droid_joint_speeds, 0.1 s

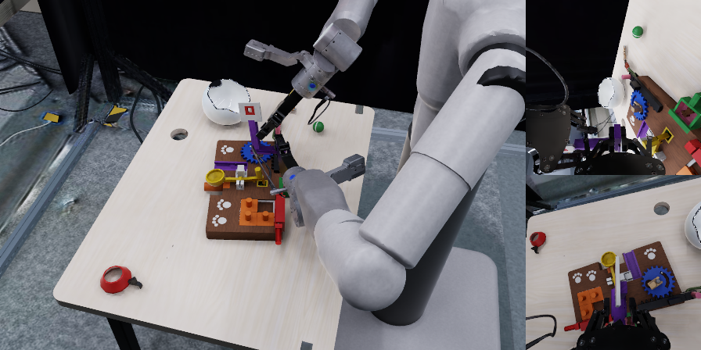R joints 54 32 -92 -116 112 -9 -72, 379 -27 186, 55 17 -82, -5 -97 -23, 31. L joints -38 49 95 -98 41 3 16, 341 -11 142, 44 -85 -31, -20 24 -95, 9. Camera 167 853 984, 17 -67 -72, -97 -24 0

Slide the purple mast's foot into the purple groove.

[-0.01, -0.03, -0.01, 0.09, 0.00, 0.02, 0.05, 0.55, 0.00, 0.00, 0.00, 0.00, 0.00, 0.00, 0.00, 1.00]
